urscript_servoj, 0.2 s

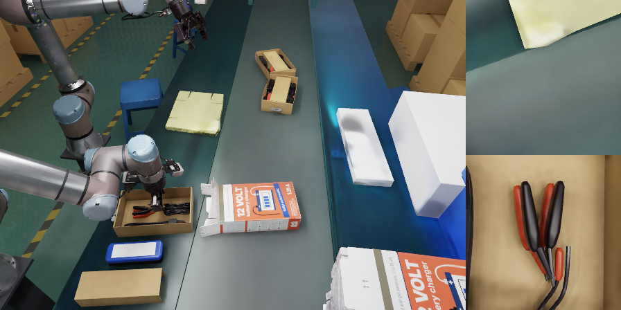R joints 107 -75 113 -129 -81 6, 450 14 78, -3 14 -99, -21 97 15, 61. L joints 107 -95 93 -112 -107 34, 509 512 423, 47 -17 -87, 35 94 0, 87. Camera 789 -594 961, -10 70 -71, 99 14 0
servoj([1.8667, -1.3005, 1.9672, -2.2436, -1.4212, 0.0991]) # right
rq_move(79) # right
servoj([1.8622, -1.6659, 1.6272, -1.9552, -1.8702, 0.5888]) # left
rq_move(1) # left

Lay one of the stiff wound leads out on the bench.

servoj([1.8705, -1.2642, 1.9851, -2.2964, -1.4273, 0.1027]) # right
rq_move(0) # left
